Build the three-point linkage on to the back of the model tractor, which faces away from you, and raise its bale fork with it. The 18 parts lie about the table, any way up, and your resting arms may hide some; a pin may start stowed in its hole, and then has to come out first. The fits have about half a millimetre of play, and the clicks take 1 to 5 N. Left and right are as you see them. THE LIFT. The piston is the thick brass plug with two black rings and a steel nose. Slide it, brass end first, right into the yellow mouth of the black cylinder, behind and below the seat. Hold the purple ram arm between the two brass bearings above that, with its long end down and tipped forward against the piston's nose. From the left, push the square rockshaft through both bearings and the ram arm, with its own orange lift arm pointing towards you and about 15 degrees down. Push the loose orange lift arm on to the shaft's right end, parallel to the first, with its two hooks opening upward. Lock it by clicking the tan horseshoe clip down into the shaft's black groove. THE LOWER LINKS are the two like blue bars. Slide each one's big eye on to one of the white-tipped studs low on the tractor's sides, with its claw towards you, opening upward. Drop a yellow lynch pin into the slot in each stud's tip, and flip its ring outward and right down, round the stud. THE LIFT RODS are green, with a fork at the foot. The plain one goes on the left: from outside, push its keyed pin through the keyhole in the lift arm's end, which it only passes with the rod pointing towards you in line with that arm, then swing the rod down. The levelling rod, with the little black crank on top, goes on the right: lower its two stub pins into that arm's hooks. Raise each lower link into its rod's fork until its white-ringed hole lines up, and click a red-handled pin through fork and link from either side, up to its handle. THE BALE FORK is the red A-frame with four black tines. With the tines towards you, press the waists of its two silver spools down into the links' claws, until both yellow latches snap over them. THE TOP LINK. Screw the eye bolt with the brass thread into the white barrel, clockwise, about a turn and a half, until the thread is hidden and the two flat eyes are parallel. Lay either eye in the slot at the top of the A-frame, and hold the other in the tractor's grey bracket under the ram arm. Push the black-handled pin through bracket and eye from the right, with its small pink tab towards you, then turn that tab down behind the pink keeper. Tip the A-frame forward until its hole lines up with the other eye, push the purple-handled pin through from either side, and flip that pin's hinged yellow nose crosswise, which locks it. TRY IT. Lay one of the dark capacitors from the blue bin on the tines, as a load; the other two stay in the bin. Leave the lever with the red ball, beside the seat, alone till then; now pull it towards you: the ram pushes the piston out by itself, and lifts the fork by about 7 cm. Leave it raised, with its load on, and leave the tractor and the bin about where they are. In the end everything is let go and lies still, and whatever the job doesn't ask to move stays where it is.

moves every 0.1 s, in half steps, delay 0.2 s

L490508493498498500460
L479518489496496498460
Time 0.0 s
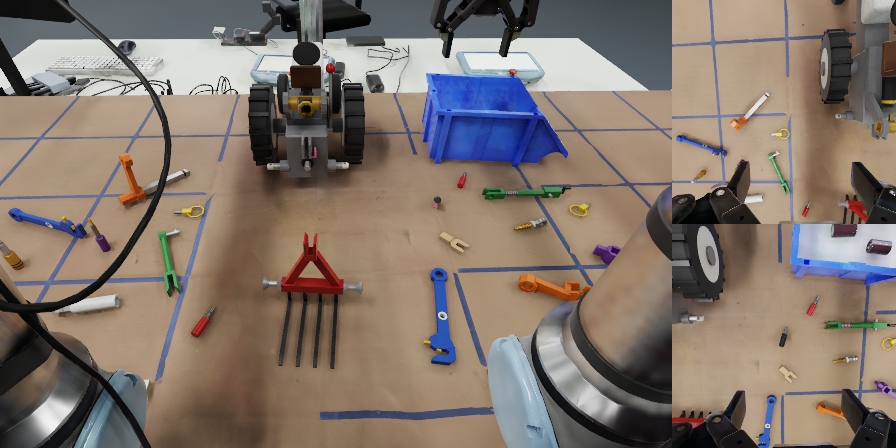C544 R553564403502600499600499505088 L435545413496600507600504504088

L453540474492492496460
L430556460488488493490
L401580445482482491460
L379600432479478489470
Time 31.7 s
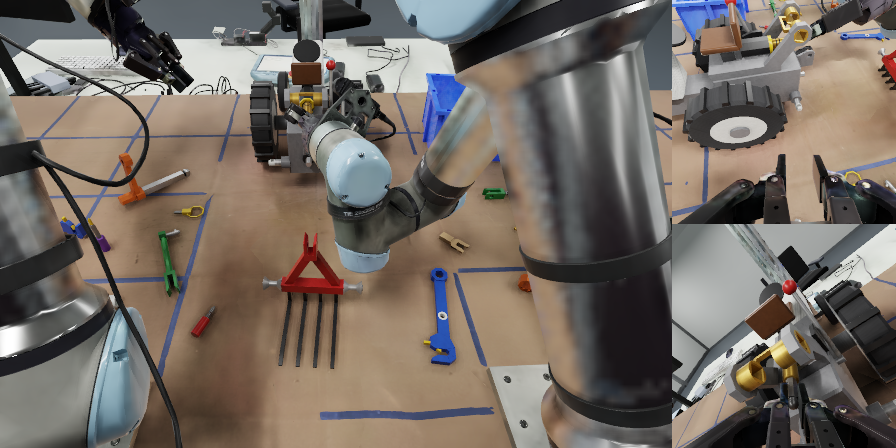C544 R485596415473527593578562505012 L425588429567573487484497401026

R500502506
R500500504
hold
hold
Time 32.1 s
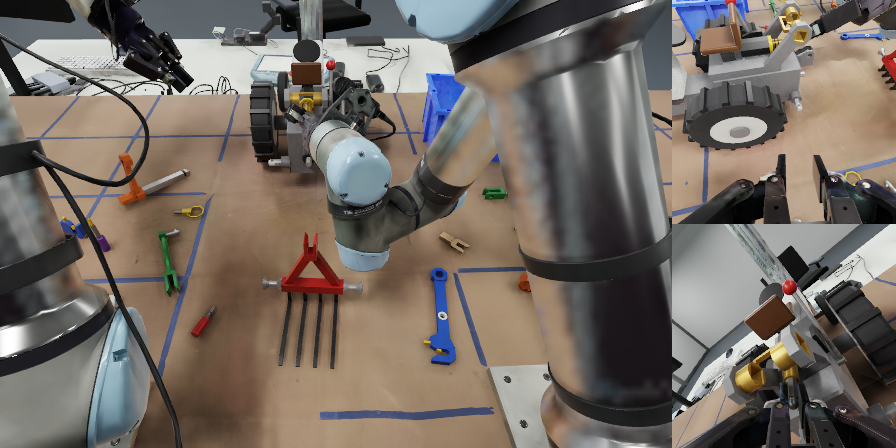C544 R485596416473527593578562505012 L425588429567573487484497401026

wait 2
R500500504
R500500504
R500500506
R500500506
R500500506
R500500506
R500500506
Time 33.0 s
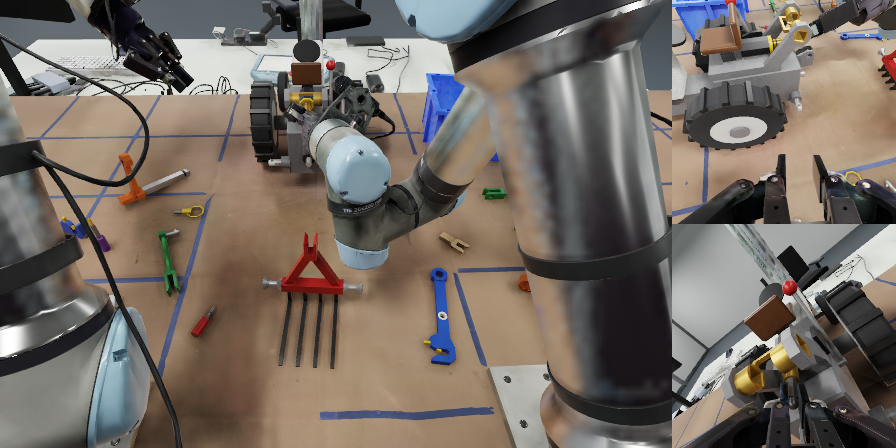C544 R485596417473527593578562505012 L425588429567573487484497401026

R500500508
R500500506
R500500506
R500500506
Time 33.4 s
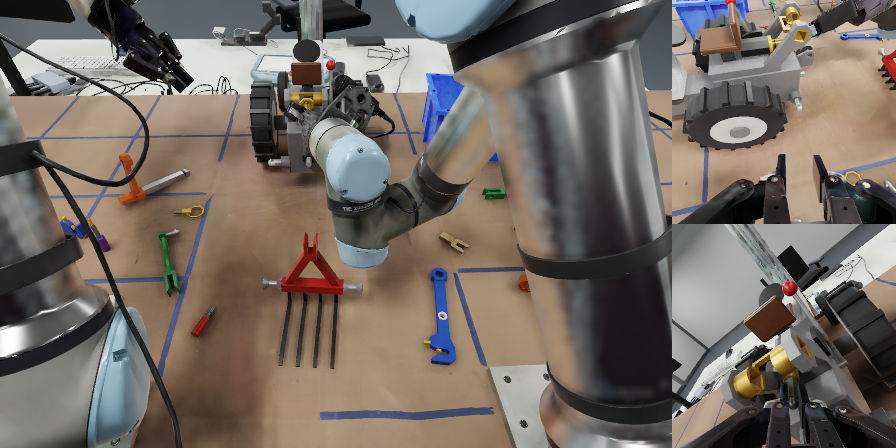C544 R485596418473527593578562505012 L425588429567573487484497401026

R500500508
R500500508
R500500506
R500500506
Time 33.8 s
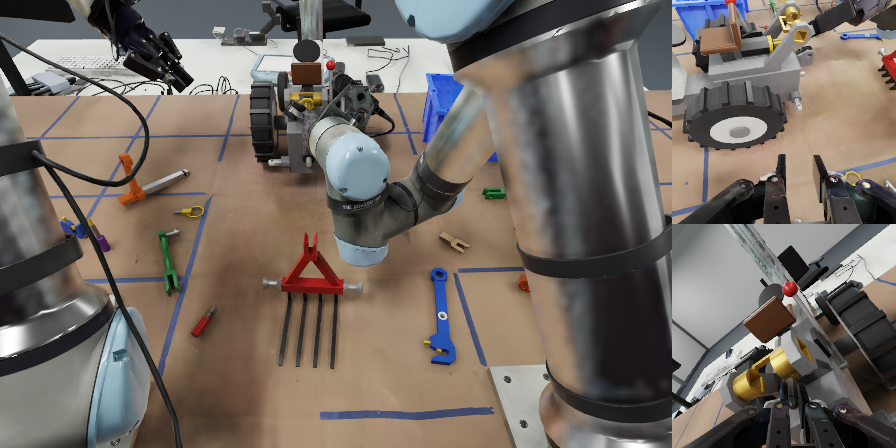C544 R485596418473527593578562505012 L425588429567573487484497401026

R500500506
R500500506
R500500508
R500500506
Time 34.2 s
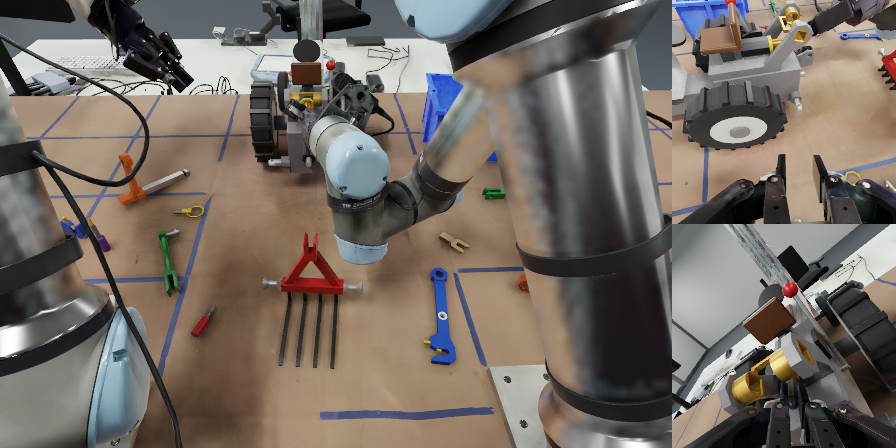C544 R485596419473527593578562505012 L425588429567573487484497401026

R500500506
R500500506
R500500506
R500500506
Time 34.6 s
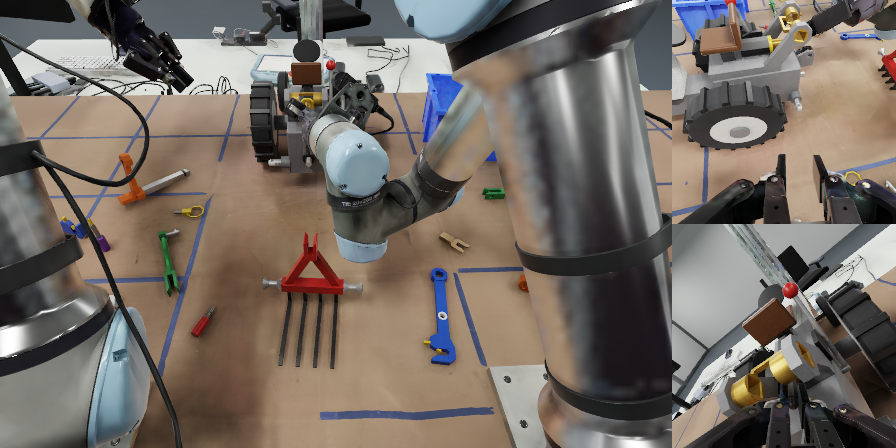C544 R485596420473527593578562505012 L425588429567573487484497401026

R500500506
R500500506
R500500504
R500500504
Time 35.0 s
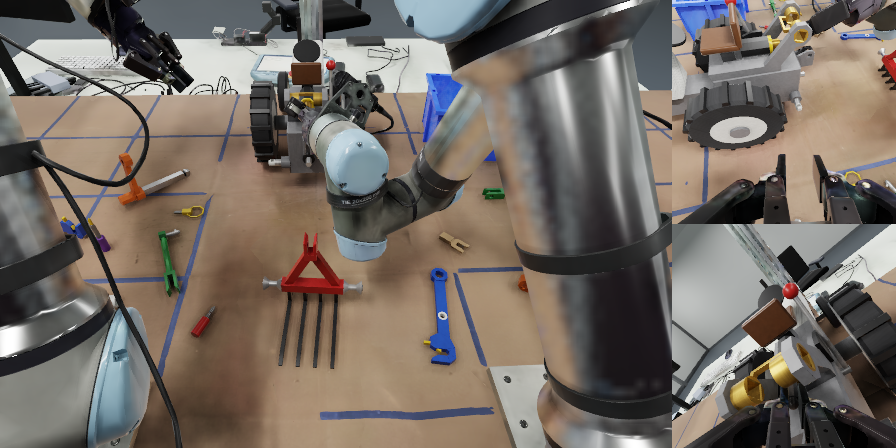C544 R485596421473527593578562505012 L425588429567573487484497401026

hold
hold
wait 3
R500500500500500500514
R500500500500500500508
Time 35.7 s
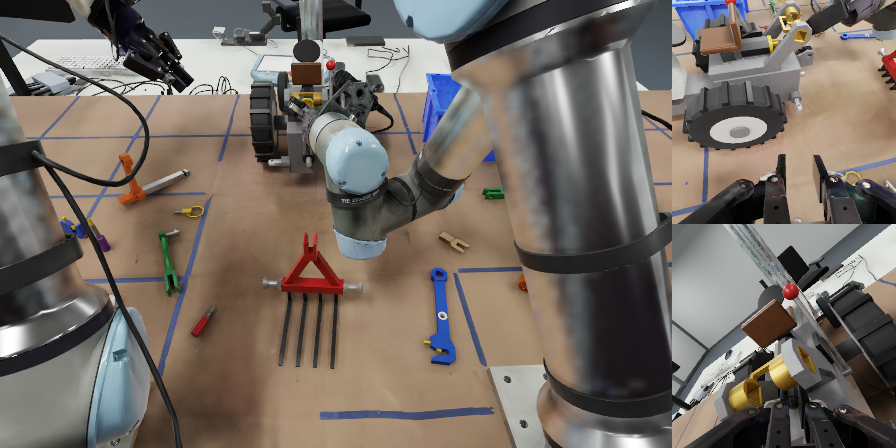C544 R485596421473527593578562505012 L425588429567573487484497401026

R500500500500500500508
R500500500500500500508
R500500500500500500507
hold
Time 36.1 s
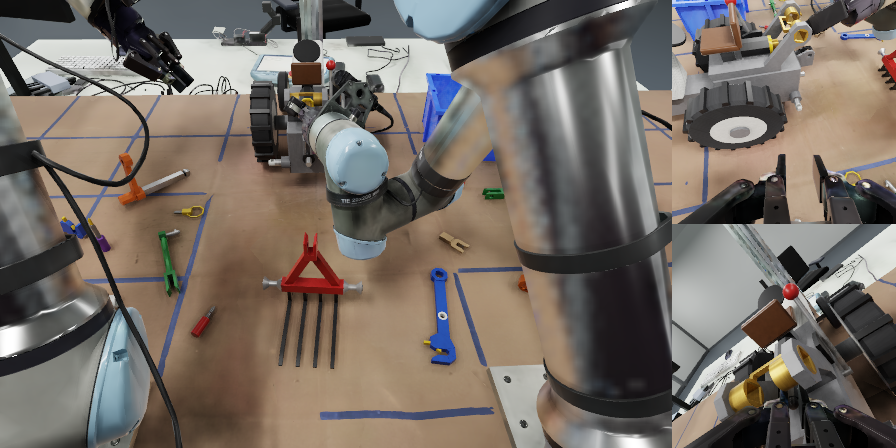C544 R485596421473527593578562505018 L425588429567573487484497401026

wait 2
R500500492
R501500486
R501502472
R502500460500498496500
R500500460505492484500
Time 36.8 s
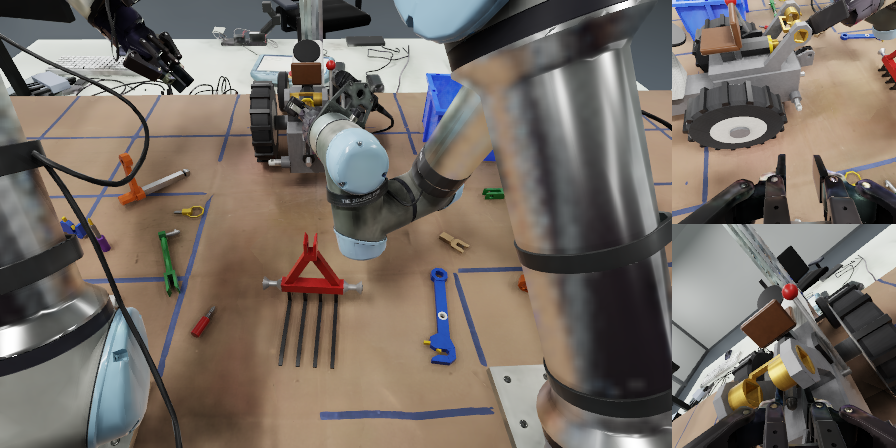C544 R485596421474527593579562505019 L425588429567573487484497401026

R500500464509488472500
R499500474516482457481
R499502482519476447481
R499502490519478449481
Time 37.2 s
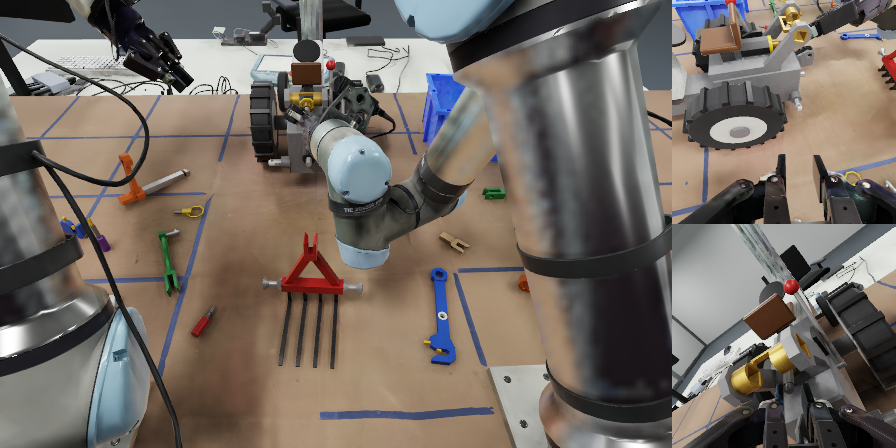C544 R485596417473527592582557507019 L425588429567573487484497401026

R498504494516480455490
R500504498512486469488
R500504498507492480500
R500502498505496490500
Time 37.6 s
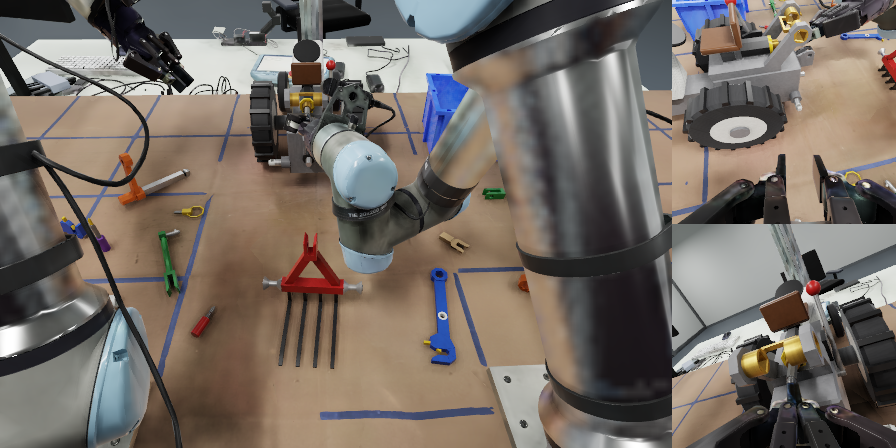C544 R485596415470526592590538519000 L425588429567573487484497401026

hold
hold
hold
R500502504
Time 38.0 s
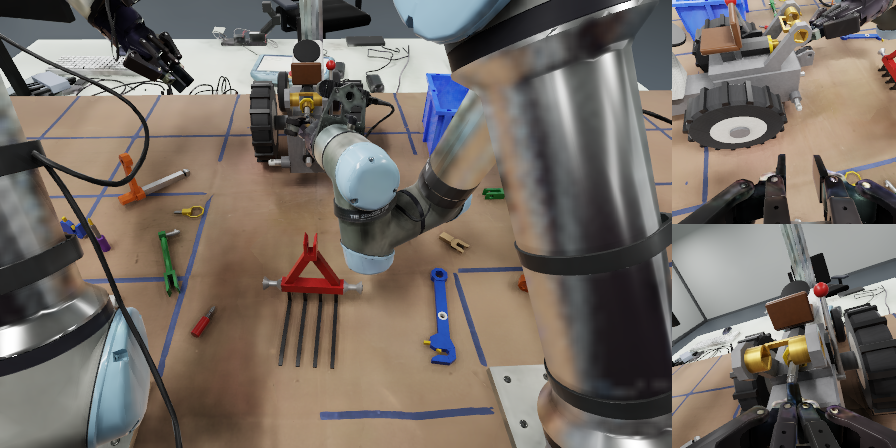C544 R485597415469525592592532522000 L425588429567573487484497401026

R500500508
R499500514
R499498520
R499498522
R497498524
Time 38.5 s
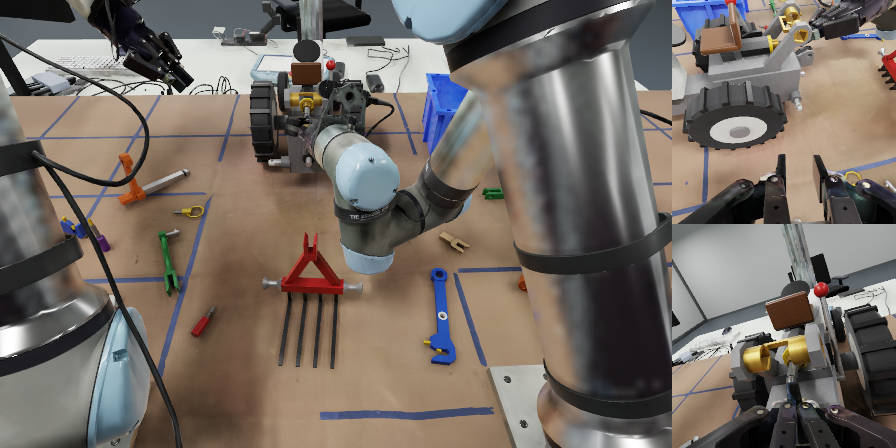C544 R485597416469525592592532522000 L425588429567573487484497401026

R497498524
R497498524
R499498522
R499498520
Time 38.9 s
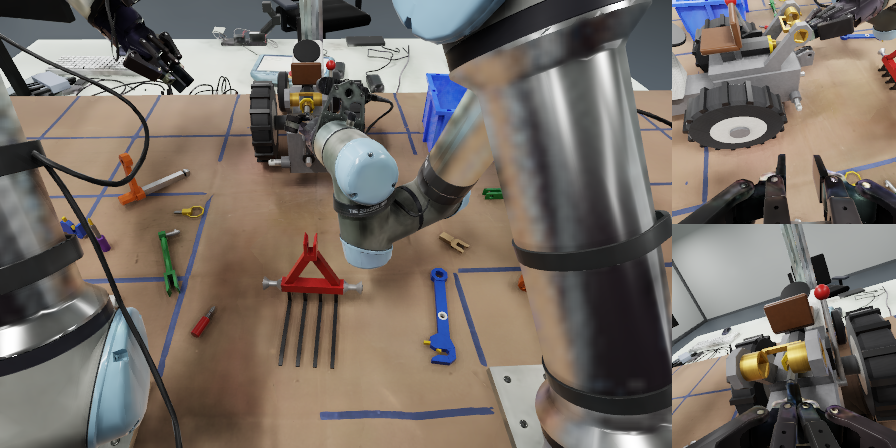C544 R485597418469525592592532522000 L425588429567573487484497401026

R499498516
R499498514
R499500510
R500500506
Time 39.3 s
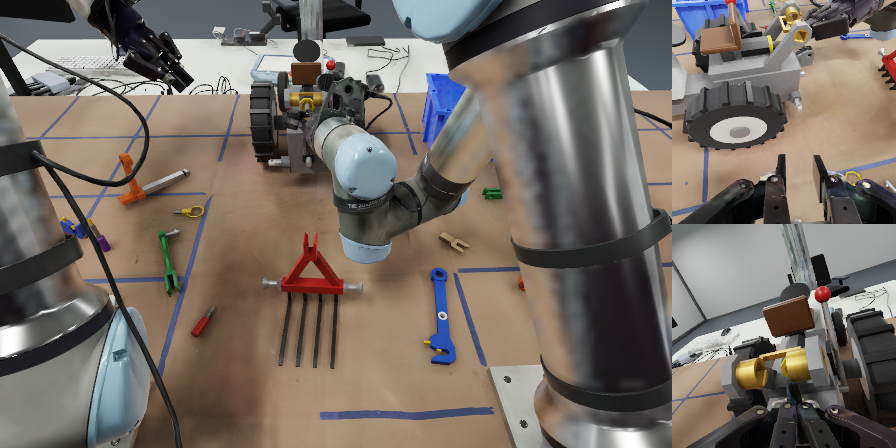C544 R485596420469525592592532522000 L425588429567573487484497401026

R500500504
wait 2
R500498494 L492506494494492506500
R501498486 L483510489488484509500
R504492466498498498500 L459522474473462521500
R507488446 L438530463462444532500
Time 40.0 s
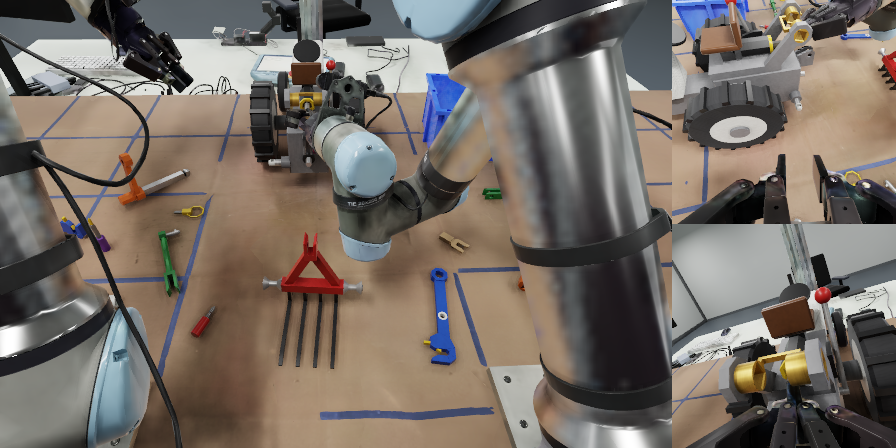C544 R485596421469525592592532522000 L425588429567573487484496401026

R520474421495488488500 L411542447450418543500
R535464402489482479500 L391552436439398553500
R562456387482466465500 L378558428437380557500
R586448380476454453500 L370562421437370561500
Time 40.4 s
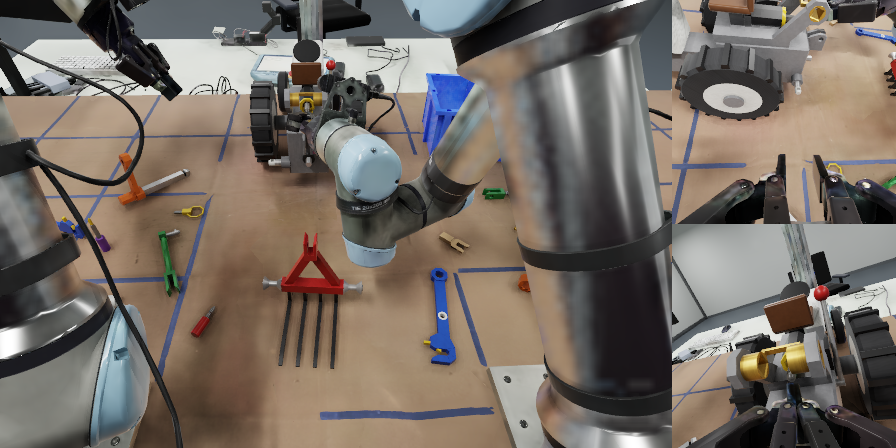C544 R486596416468527591592530523000 L419592425560579489507481402026

R616454386471438442500 L364564419443360559500
R638462391469428436500 L362566417449356559500
R663482408469418436500 L360566417457350558500
R680496423469410438500 L360566415463348556500
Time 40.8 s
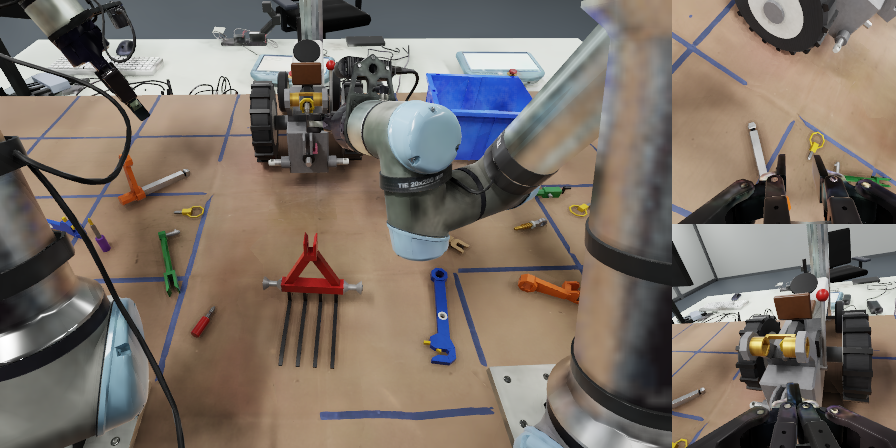C544 R497589402458545579591513540000 L401600415541591494566466433026

R685508437471408444500 L360564415473344553500
R649508454478426461500 L395548435482380541500
R658510460478420465500 L395548435488380539500
R656508466480420469500 L393548434496376538500
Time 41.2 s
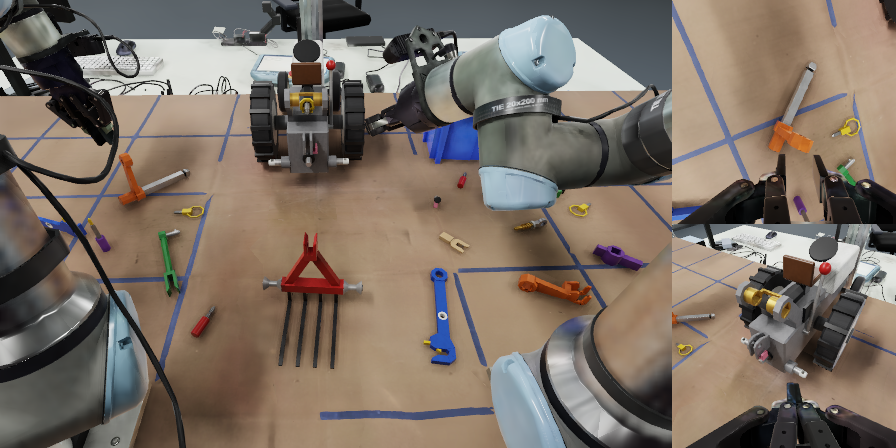C544 R515589395451564558576499565000 L387607406523597498596477483026

R658508468479418471500 L382554428500364542500
R636506473483428477500 L372558421508352542500
R611502476485440483500 L366560419516346543500
R575500482491458489500 L374558421522354539500
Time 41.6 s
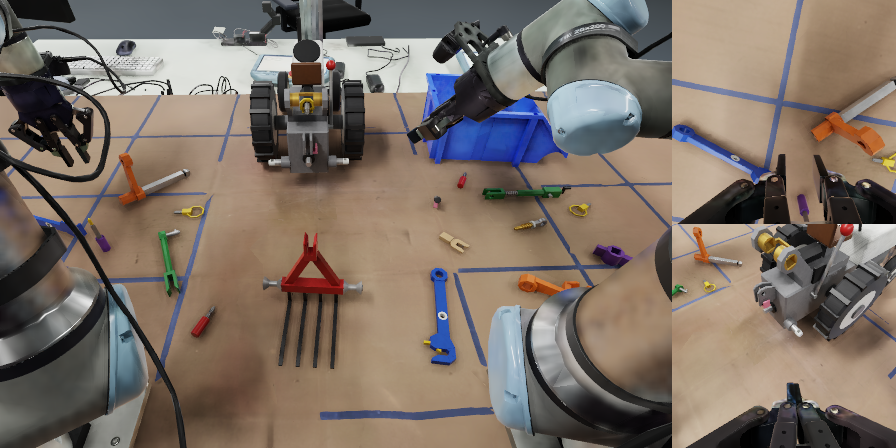C544 R534592392446577535552497586000 L374614398506600502594494534026

R545498486494474494500 L382552426524364535500
R524500491496486498500 L405542441523392529500
R512500495498494498500 L426532452521416523500
R506500498 L452522467513444515500
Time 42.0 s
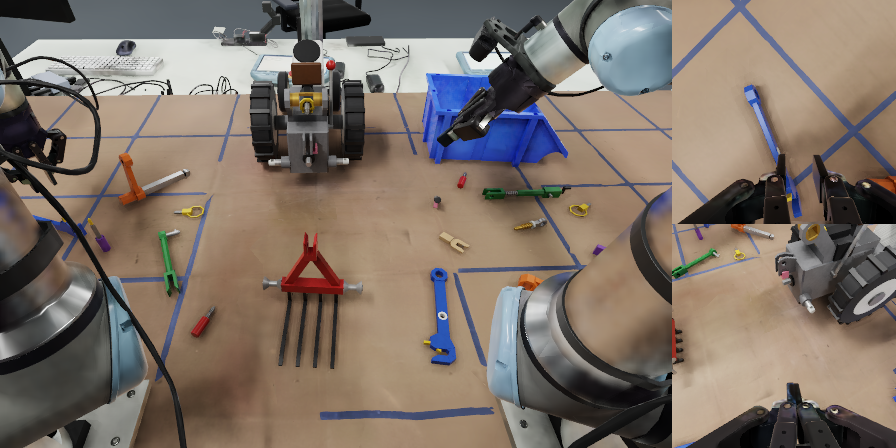C544 R545592389445581519532499595000 L357621388483598507552503586026

L471514480510466509500
L485508489506482504500
L492504494502492502500
L496502496
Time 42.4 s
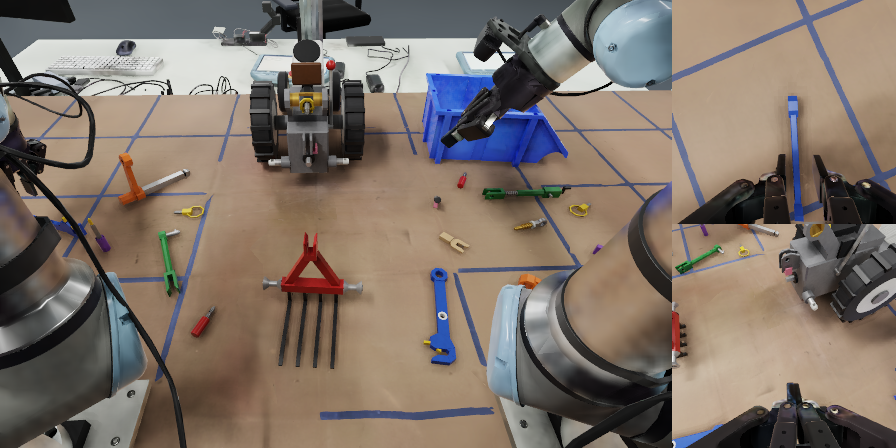C544 R545592389445581518531500595000 L352624385476597508532500595026

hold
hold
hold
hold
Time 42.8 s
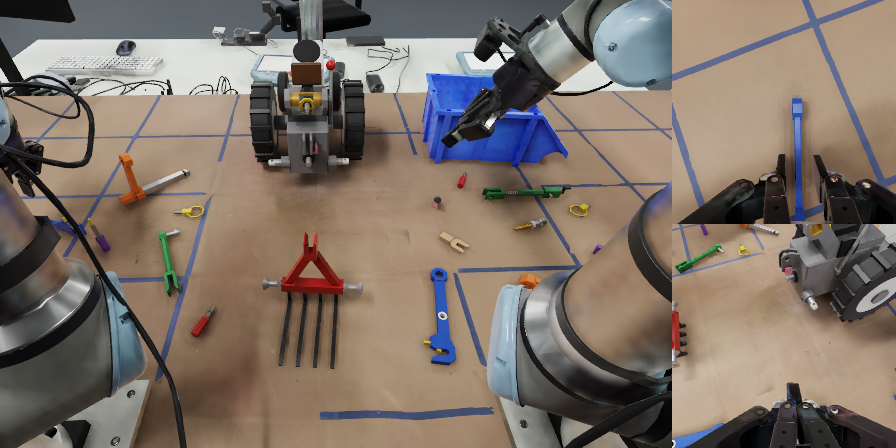C544 R546592389445582519531500595000 L351624384475596508530500596026

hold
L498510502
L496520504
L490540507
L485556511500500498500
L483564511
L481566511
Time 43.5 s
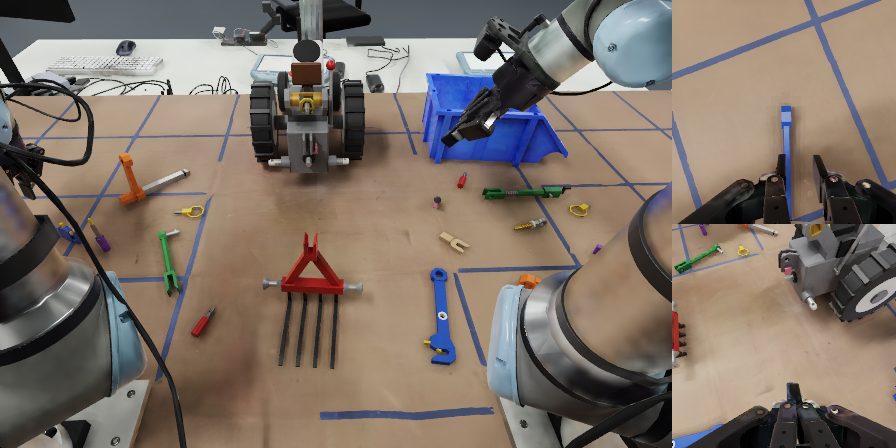C544 R545592389445582519532499595000 L350627385475596508530500596026

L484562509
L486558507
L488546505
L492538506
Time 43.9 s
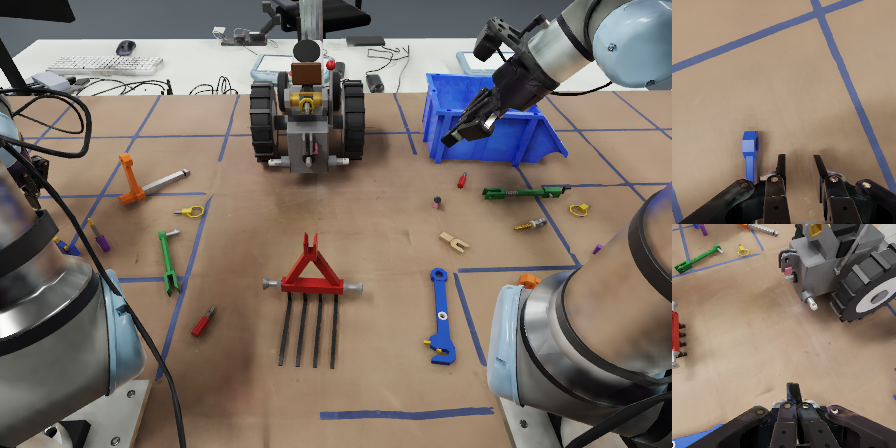C544 R545592389445582519532500595000 L348634386475597508529500596026

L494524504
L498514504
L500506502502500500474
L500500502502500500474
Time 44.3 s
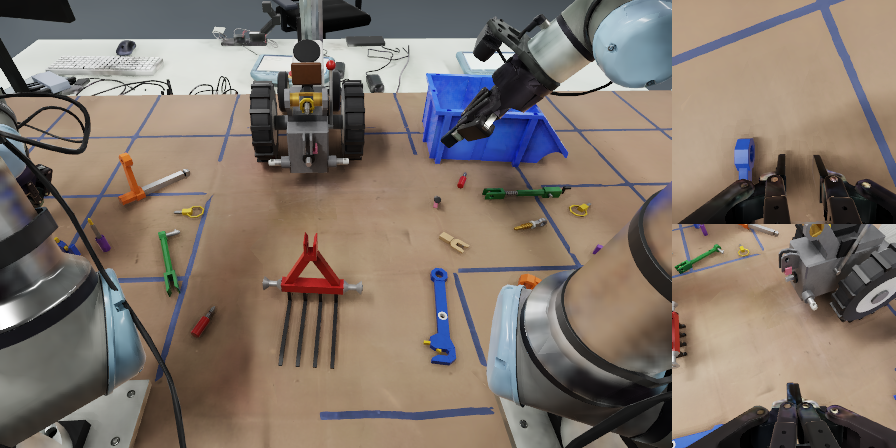C544 R545592389445582519531500595000 L347639386476597508529500596026

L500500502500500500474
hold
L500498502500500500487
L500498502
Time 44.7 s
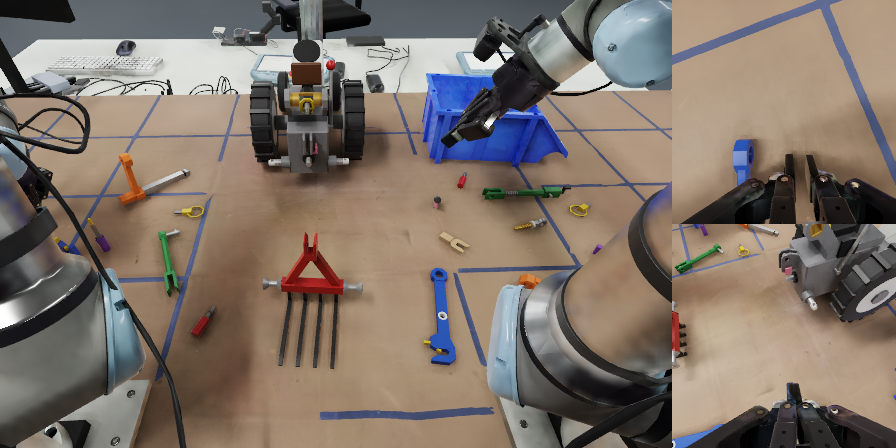C544 R545592389445582519531500595000 L347639386475597508529500596007

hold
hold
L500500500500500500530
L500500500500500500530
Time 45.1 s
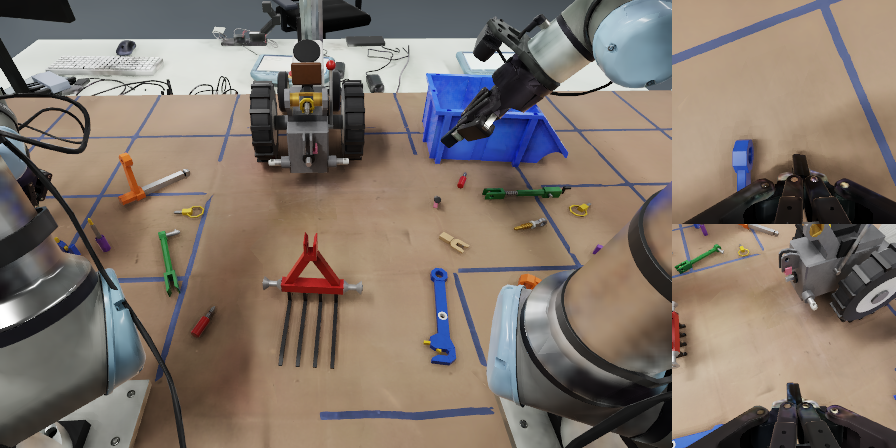C544 R545592389445582519531500595000 L347639386476597508529500596000

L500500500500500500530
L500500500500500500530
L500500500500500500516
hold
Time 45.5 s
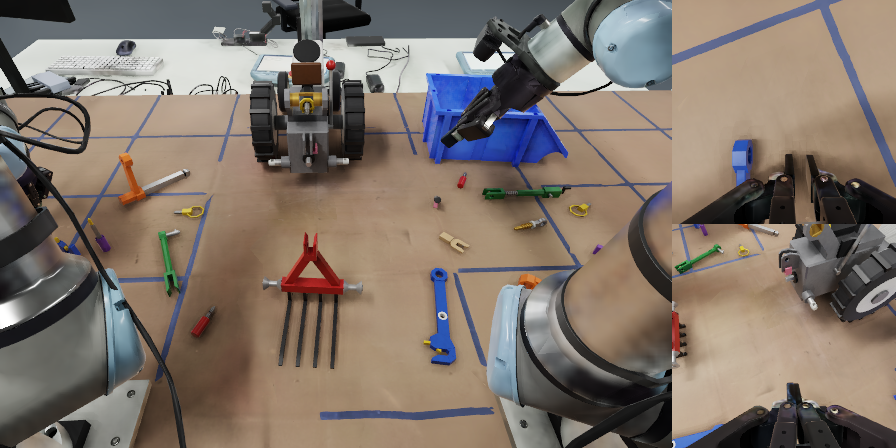C544 R545592389445582519531500595000 L347639387476597508529500596022

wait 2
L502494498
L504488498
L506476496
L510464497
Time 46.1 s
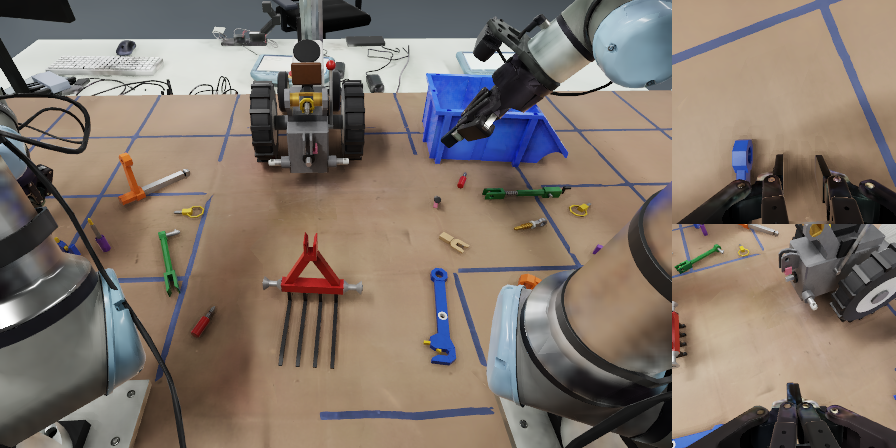C544 R545592389445582519531500595000 L347639387476597508529500596030

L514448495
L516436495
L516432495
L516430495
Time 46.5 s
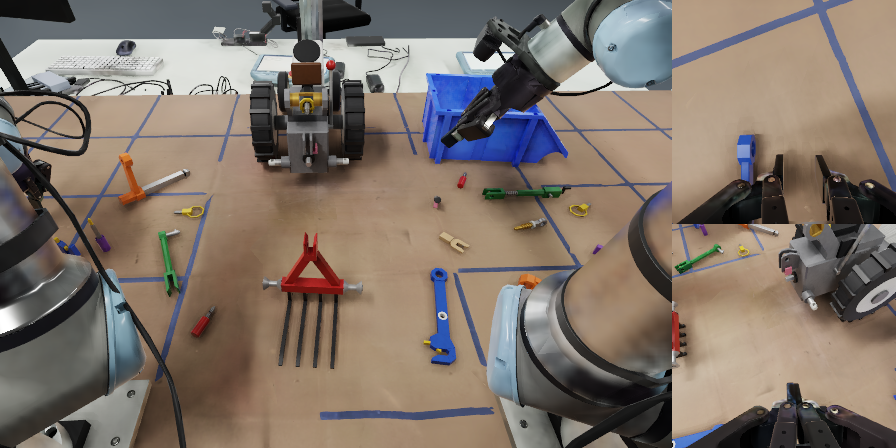C544 R545592389445582519531500595000 L348635386476597508529500596030

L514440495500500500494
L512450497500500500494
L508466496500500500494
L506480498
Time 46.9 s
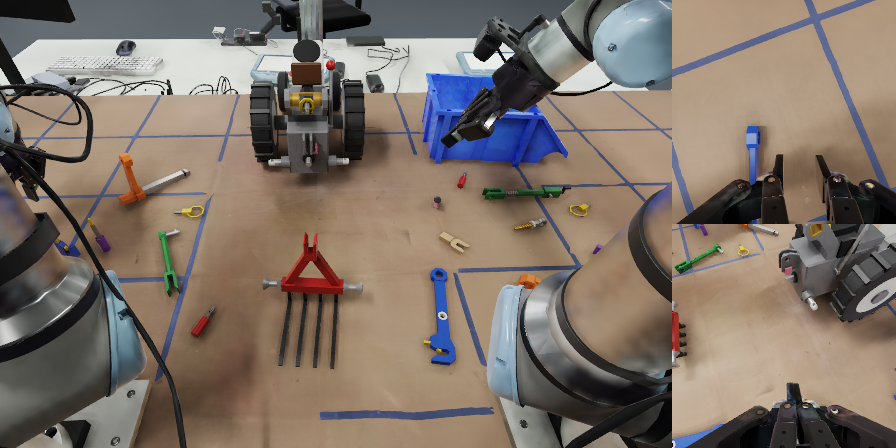C544 R545592389445582519532500595000 L350627386476597508529500596030

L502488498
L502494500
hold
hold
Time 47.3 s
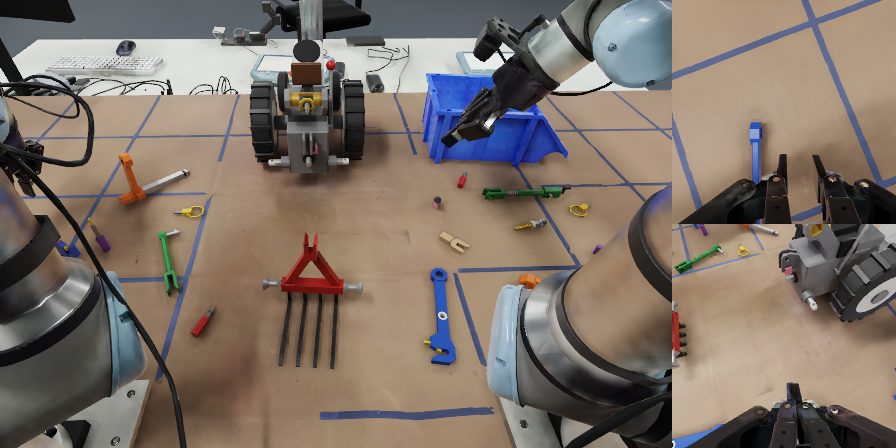C544 R545592389445582519532500595000 L351624385476597508529500596024

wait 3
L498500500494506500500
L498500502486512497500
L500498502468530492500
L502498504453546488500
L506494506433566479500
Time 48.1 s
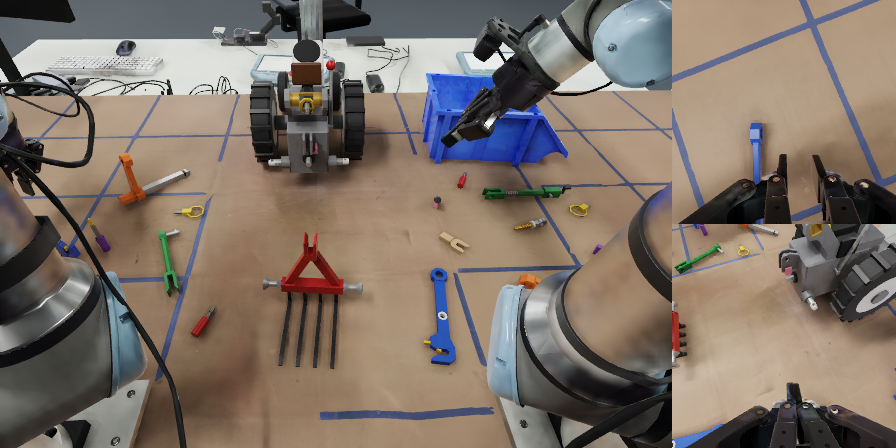C544 R545592389445582519532500595000 L351624385476597506531502595024

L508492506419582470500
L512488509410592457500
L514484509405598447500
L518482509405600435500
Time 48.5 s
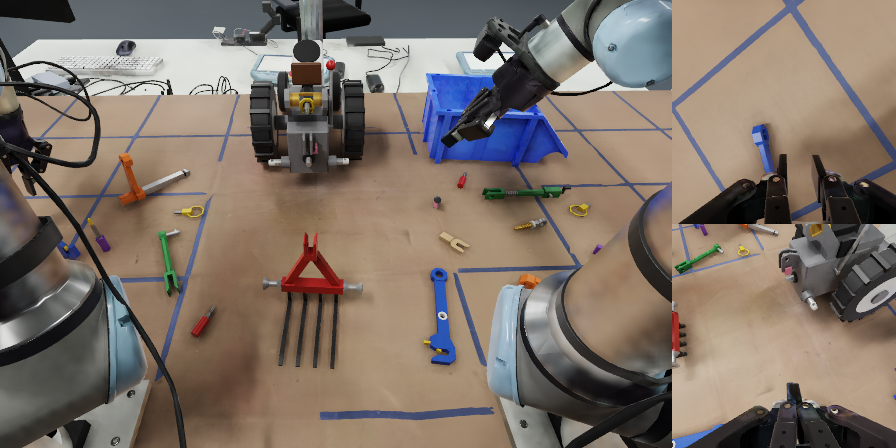C544 R545592389445582519532500595000 L351623386483598487554521582024

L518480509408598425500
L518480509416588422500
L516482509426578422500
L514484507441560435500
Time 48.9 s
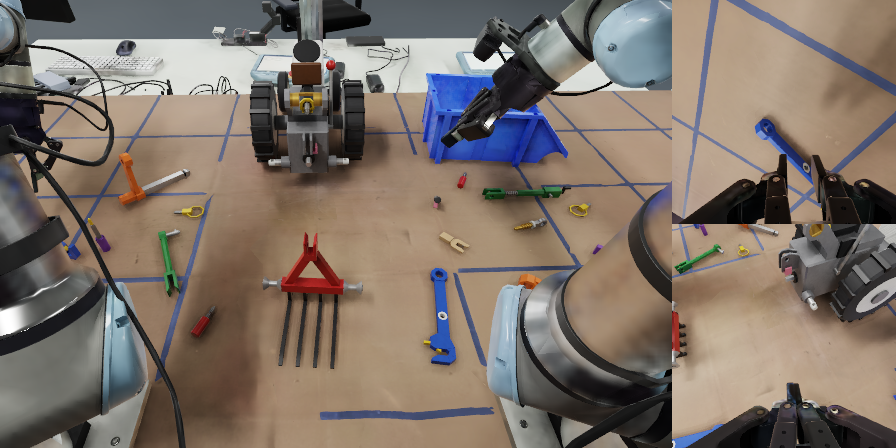C544 R545592389445582519532500595000 L353621388494589454587528542024

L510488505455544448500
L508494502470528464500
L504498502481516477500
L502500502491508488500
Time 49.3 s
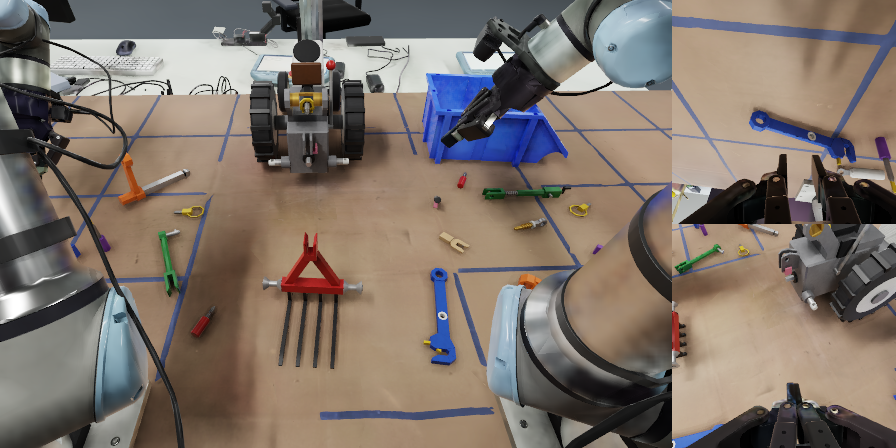C544 R545592389445582519532500595000 L354619388501574433599508511024

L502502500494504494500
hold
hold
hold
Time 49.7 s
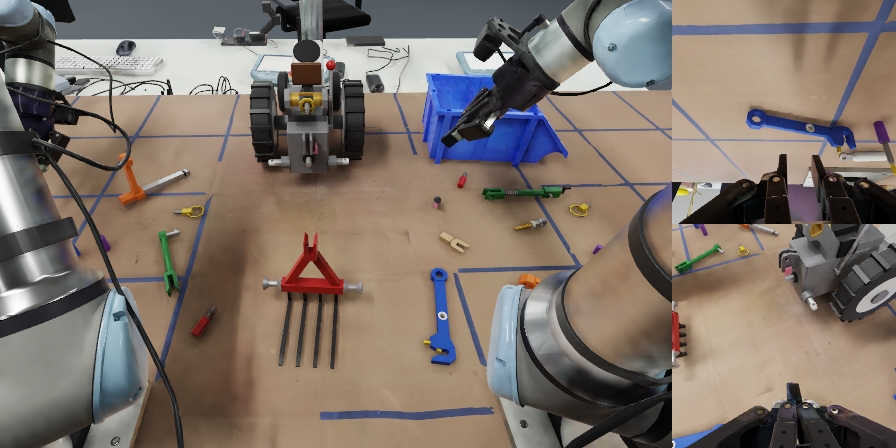C544 R545592389445582519532500595000 L355618389503570428600502505024

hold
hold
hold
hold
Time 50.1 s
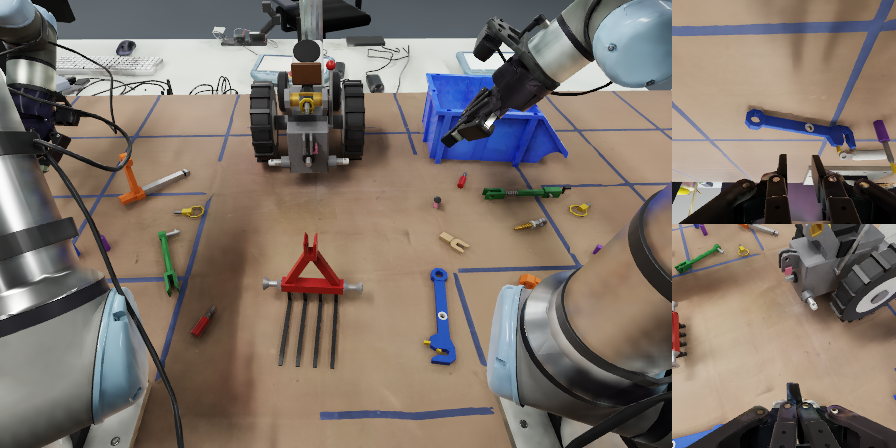C544 R545592389445582519532500595000 L355619389503569428600501505024

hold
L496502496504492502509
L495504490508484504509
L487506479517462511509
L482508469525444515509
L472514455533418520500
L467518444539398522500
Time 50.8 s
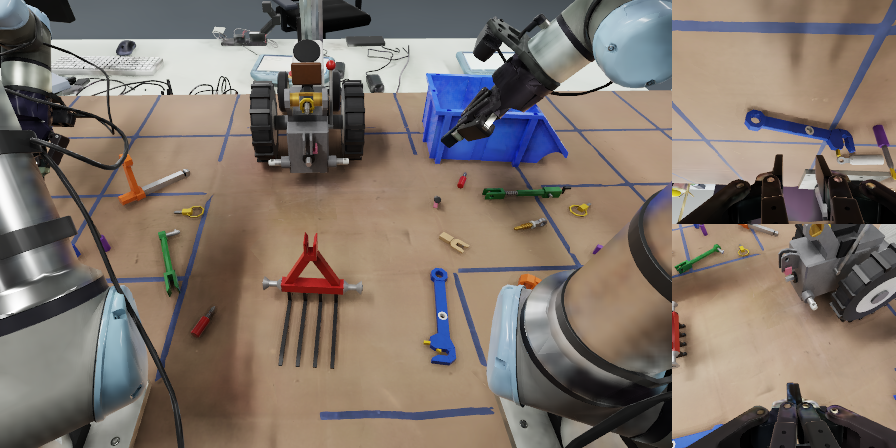C544 R545592389445582519532500595000 L354620387506571430599503512032

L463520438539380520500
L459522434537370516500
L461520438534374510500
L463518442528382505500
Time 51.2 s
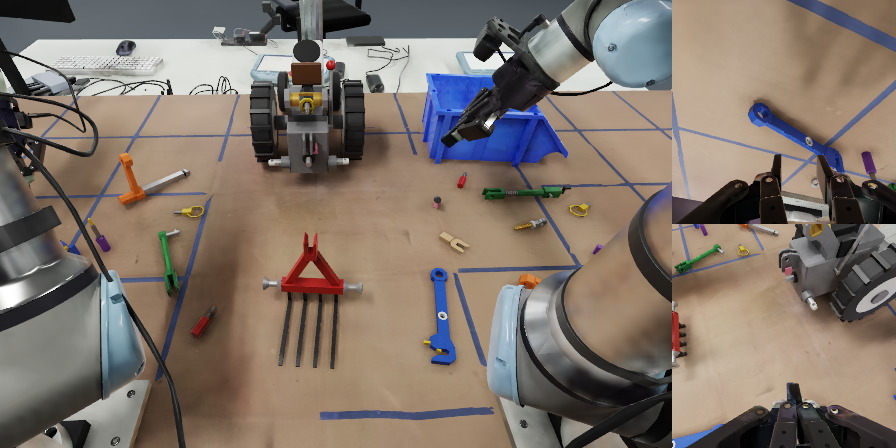C544 R545592389445582519532500595000 L350622381524582448587507549033

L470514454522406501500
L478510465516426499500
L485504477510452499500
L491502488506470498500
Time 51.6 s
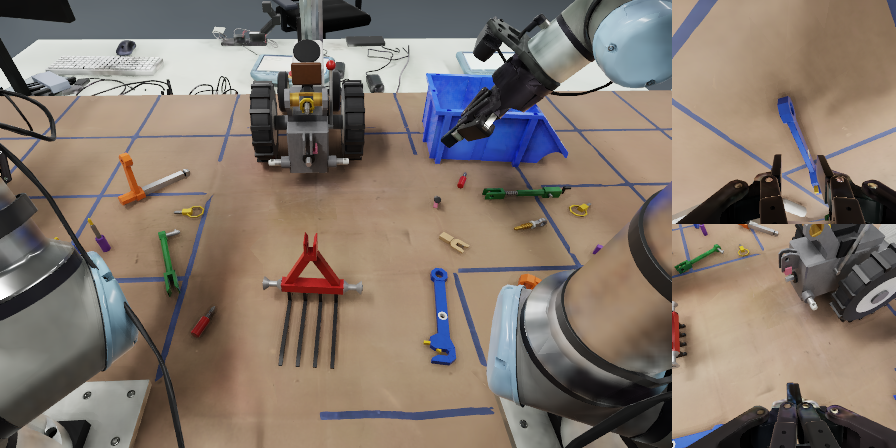C544 R545592389445582519532500595000 L346624374540588474553501585033

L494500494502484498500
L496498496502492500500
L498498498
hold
